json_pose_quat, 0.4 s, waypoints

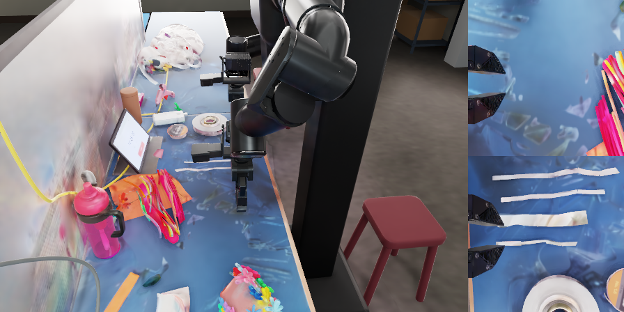R 101 -138 109, 1 -1 -100, -5 -100 1, 28. L 129 298 105, 0 0 -100, -5 -100 0, 27. Camera 228 1046 815, -9 -81 -58, -99 10 0
{"right": {"position": [0.101, -0.138, 0.109], "rotation": [0.003, 1.000, -0.025, 0.006], "gripper": 0.028}, "left": {"position": [0.129, 0.298, 0.105], "rotation": [0.002, -1.000, 0.026, 0.002], "gripper": 0.027}}

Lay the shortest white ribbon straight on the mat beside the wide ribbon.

{"right": {"position": [0.112, -0.128, 0.132], "rotation": [-0.001, 0.999, -0.025, 0.021]}, "left": {"gripper": 0.028}}
